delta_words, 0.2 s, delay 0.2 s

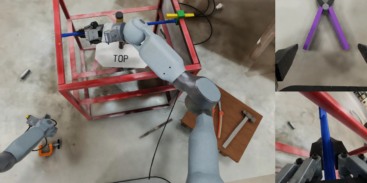R -241 734 533, -89 39 23, -13 -71 69, 13. L -568 1264 209, -45 87 22, 42 -1 91, 91. Camera 1297, 4 94 33, 100 -5 0

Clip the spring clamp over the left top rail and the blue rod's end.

R right 0 close 13 L left 14 down 19 away 3 tipaway 0 open 1
